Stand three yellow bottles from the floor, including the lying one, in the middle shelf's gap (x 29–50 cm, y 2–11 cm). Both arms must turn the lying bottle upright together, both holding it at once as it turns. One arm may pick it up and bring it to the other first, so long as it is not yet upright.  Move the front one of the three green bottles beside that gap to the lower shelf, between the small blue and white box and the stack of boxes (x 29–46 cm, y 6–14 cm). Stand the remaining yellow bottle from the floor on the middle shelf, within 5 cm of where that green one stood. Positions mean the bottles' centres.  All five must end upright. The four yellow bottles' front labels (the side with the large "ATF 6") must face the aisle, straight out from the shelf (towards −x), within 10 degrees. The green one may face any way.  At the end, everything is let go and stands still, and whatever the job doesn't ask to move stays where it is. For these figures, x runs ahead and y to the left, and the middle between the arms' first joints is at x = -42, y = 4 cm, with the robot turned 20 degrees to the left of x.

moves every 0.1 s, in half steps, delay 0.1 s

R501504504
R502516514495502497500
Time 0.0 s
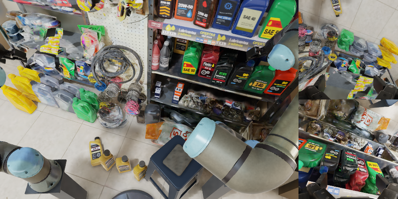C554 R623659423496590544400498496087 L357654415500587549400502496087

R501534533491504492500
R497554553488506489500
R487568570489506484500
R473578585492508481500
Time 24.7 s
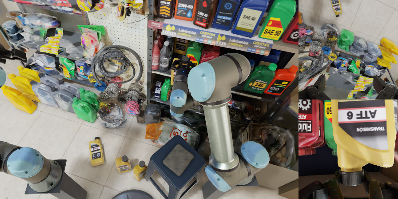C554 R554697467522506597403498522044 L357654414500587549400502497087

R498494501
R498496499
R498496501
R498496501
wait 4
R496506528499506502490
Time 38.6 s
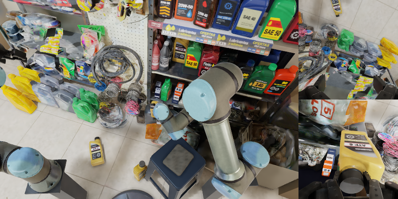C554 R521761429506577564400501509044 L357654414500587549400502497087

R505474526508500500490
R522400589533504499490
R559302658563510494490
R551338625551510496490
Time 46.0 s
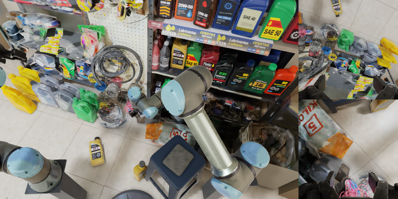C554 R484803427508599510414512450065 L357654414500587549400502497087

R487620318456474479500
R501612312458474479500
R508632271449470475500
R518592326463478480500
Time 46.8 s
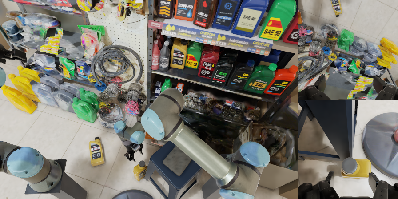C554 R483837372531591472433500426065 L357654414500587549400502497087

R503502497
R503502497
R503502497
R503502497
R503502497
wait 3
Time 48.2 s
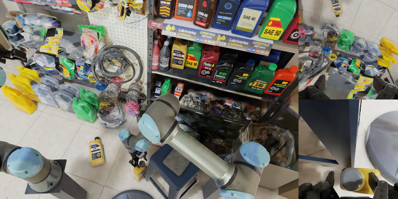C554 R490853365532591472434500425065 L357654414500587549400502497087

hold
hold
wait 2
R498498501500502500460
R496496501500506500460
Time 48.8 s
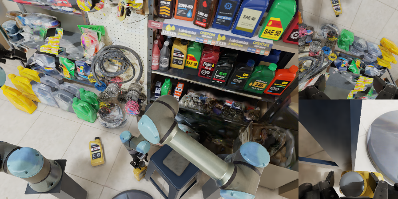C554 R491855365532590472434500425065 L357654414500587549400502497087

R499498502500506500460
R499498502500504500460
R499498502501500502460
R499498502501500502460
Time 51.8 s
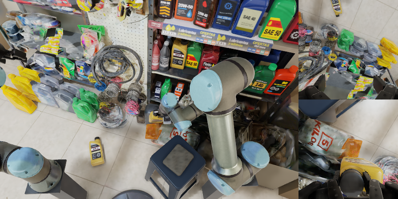C554 R523775419494595530400497491044 L357654414500587549400502497087

hold
hold
hold
R507486517506502500490
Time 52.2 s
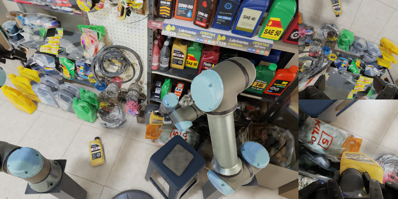C554 R523775419493595531400496491044 L357654414500587549400502497087

R526444559523504500490
R554382613546510499490
R590316651566516499490
R625268657578524496490
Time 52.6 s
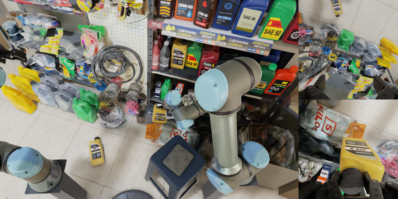C554 R529762432495588548400497495044 L357654414500587549400502497087

R591338598553518497490
R606328577555522494490
R626314555557528494490
R616332547550526494490
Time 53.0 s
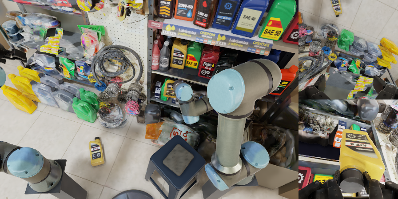C554 R548728451506563577400500507044 L357654414500587549400502497087

R604356520542524494490
R593378506536520494490
R599372502536524494490
R543444498516510497490
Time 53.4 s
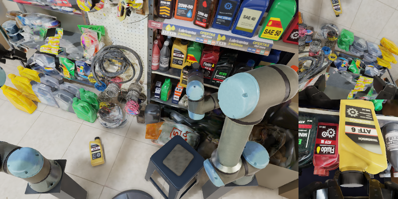C554 R569700456522538590403499524044 L357654414500587549400502497087

R510486497
R500498500
hold
hold
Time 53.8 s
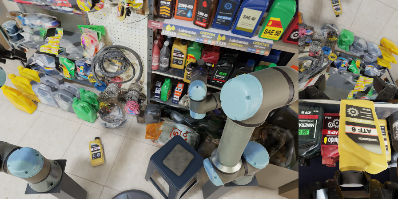C554 R572696456524534591403499526044 L357654414500587549400502497087

hold
R499504517496498501490
R500518556486494502490
R501532602474488503490
R509538622466484506490
R514534613467484510490
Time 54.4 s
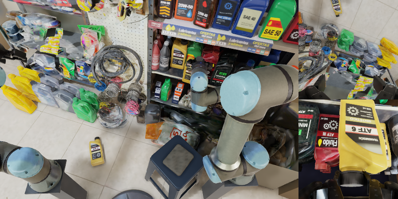C554 R572700467519544588402500521044 L357654414500587549400502497087

R516522577478490509490
R509508537489496505490
R503502510
hold
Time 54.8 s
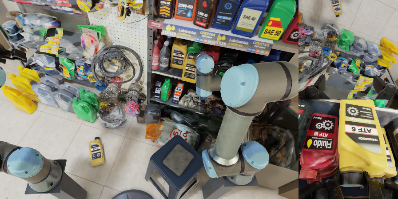C554 R575704479512556582401498516044 L357654414500587549400502497087

R500496500
R498496501
R498496501
R498496501
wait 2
R509502539
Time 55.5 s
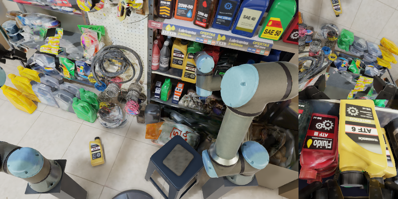C554 R574703480512556582401498516044 L357654414500587549400502497087

R532508609
R544514637
R530514589
R509510524
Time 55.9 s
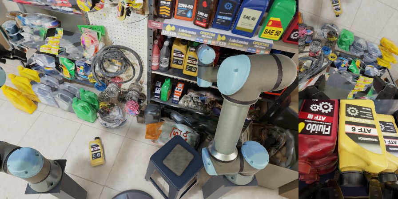C554 R579704496512555582401498516044 L357654414500587549400502497087

R500506500
R500506500
R500506500
R500504500
hold
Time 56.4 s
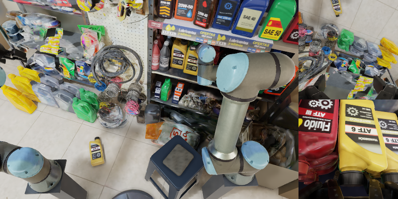C554 R580705498512556582401498516044 L357654414500587549400502497087

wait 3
R500506500
R500508500
R500510500
R502508499502500501490
R502508499
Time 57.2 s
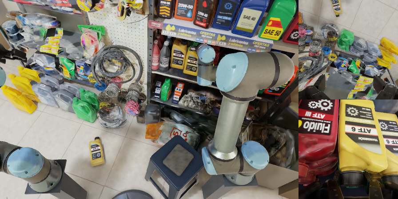C554 R580706498512556582401498516044 L357654414500587549400502497087

R502506499
R500504500500500500540
R499504498498500501540
R499492498498500501540
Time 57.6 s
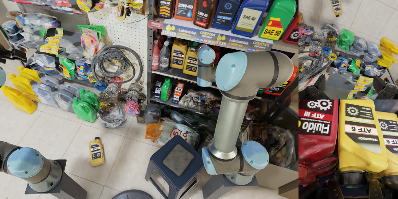C554 R580706498512555583401498516048 L357654414500587549400502497087

R501480498498500501536
R500478500500500500523
R502488499502500499510
hold
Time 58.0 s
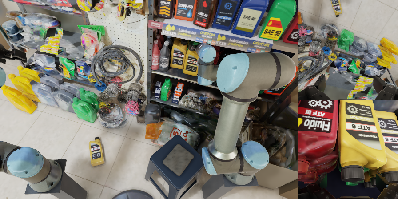C554 R580704498512555582401498516087 L357654414500587549400502497087

hold
R500504500
R500504500
hold
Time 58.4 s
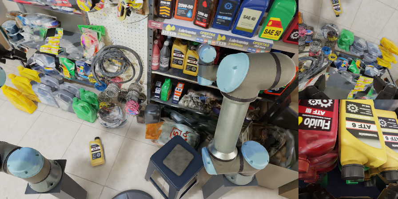C554 R580704498512555583401498515087 L357654414500587549400502497087

hold
hold
R491500490496500499500
R469496465487498500500
R441490428479498498500
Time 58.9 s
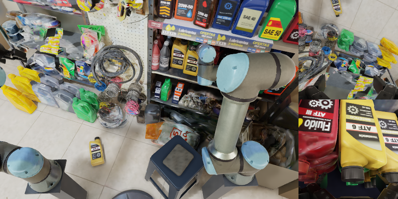C554 R579704497512556582401498515087 L357654414500587549400502497087

R426484397472498496500
R428484381471498494500
R442484388475496493500
R464490419484498494500
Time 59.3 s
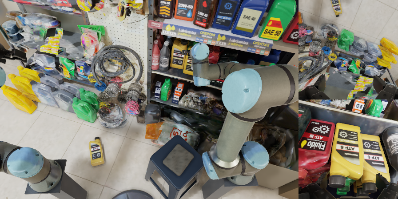C554 R567702479513569571401504514087 L357654414500587549400502497087

R482494461493498498500
R495496491
hold
hold
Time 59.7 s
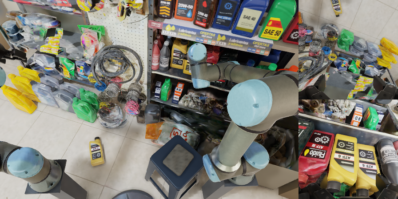C554 R564702472513573568401506512087 L357654414500587549400502497087

hold
R498498499498500499500
R489500499495494497500
R477500498490488493500
R462500497485480490500
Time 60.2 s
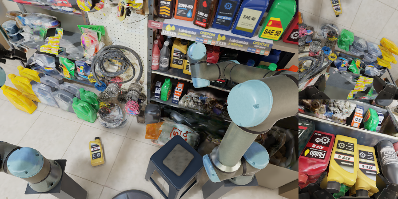C554 R563702471513574566401508510087 L357654414500587549400502497087

R448500494478474488500
R438502489473468487500
R432500482470462484500
R428498473468458482500
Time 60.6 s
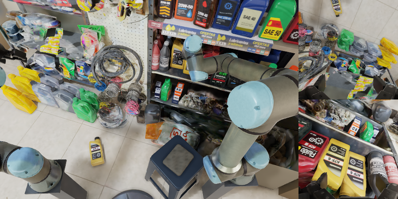C554 R554702470508582557402516492087 L357654414500587549400502497087

R425494464466454483500
R424488453464454483500
R426482445464452485500
R430478437464452485500
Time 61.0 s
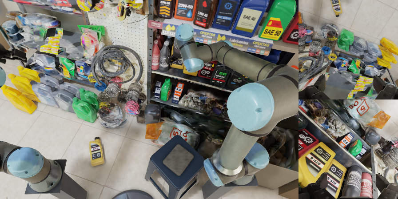C554 R541701463504592539410521461087 L357654414500587549400502497087

R436474429465450487500
R441470426466452489500
R447468424468454491500
R453466426471460492500
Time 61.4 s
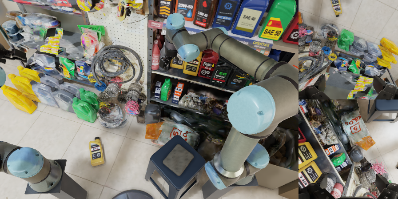C554 R529696450503598519429515432087 L357654414500587549400502497087

R462466428473464493500
R470468434476468497500
R476472445480474497500
R482478459485480498500
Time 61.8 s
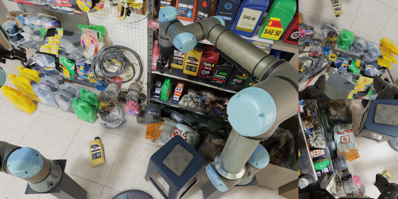C554 R523690437504600503446504416087 L357654414500587549400502497087

R489486476491488498500
R495496489496494499500
R497500497
hold
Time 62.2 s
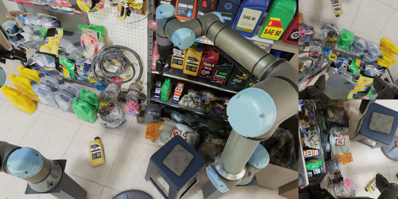C554 R521687432505600497453500412087 L357654414500587549400502497087

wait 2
L504508505498502501500
L511528518493504498500
L523560537484510496500
L532596553477516494500
L539628564471520492500
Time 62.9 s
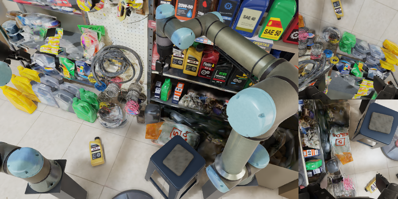C554 R521687432505600497453500412087 L360661419504590544400504500087

L542656567466522489500
L541678563464524483500
L537698554462526478500
L531710541464524471500
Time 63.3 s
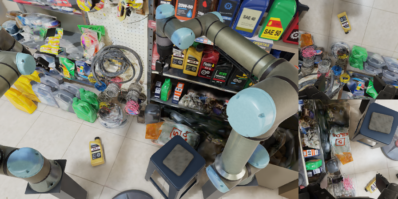C554 R521687432505600497453500412087 L367689430516596523402513513087

L524712526465522466500
L519708509468518463500
L516698491472514462500
L514684477477510463500
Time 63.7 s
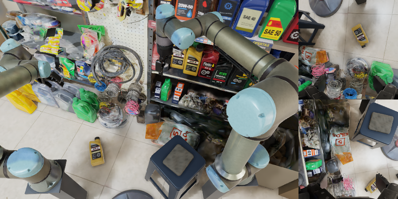C554 R521687432505600497453500412087 L372727435538593499409537521087

L512662469481506464500
L509638466486504465500
L507608467489502470500
L506580471493500477500
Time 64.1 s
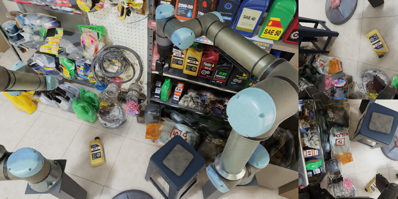C554 R521687432505600497453500412087 L374756430557581487421559519087

L505548482496500487500
L502522491498500494500
L499504498
hold
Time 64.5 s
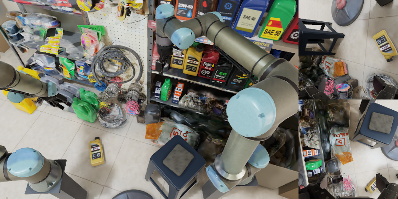C554 R521687432505600497453500412087 L375764426564576485426565517087

hold
hold
L499508504499500502500
L502532514496498507500
L506568529492496515500
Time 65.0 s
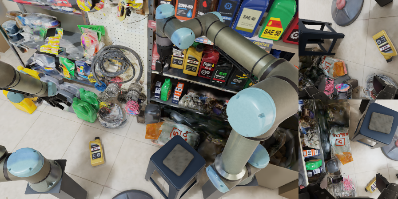C554 R521687432505600497453500412087 L375765427563576484426565517087

L513608544490494522500
L518642555487492527500
L523672558487490533500
L527696557488486537500
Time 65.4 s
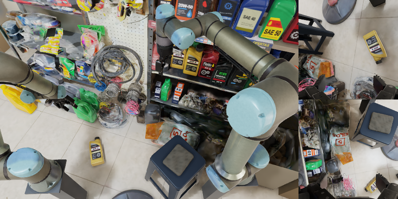C554 R521687432505600497453500412087 L377785435552583482417555510087

L531716549491482542500
L533728540496478543500
L534734525500478542500
L530732510504476541500
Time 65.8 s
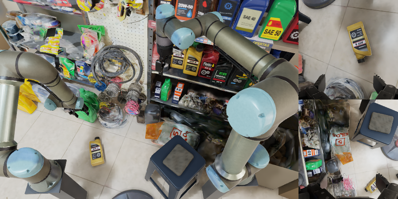C554 R521687432505600497453500412087 L382824444532593483405532497087

L526722495507474538500
L520706482510474535500
L512682471512476528500
L506656465513478523500
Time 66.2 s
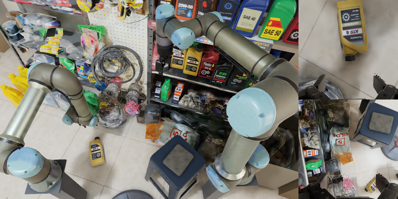C554 R521687432505600497453500412087 L387863444511599491402510482087

L500624463514480519500
L499590469510484514500
L498554478507490508500
L499524490
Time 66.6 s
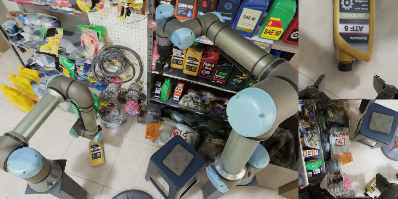C554 R521687432505600497453500412087 L387885438501600499404500471087

L499508496
hold
hold
hold
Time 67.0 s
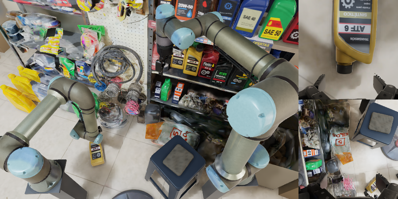C554 R521687432505600497453500412087 L387886437500600500405500470087

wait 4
L505524503
L517580508500504500500
L524628510
L521618506
L511562501
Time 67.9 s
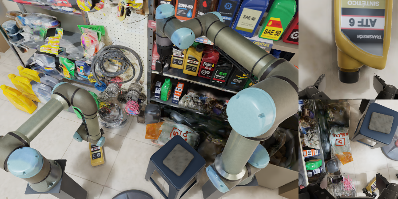C554 R521687432505600497453500412087 L389901439500600500404500472087

L504516501
hold
hold
hold
L499500498500502500460
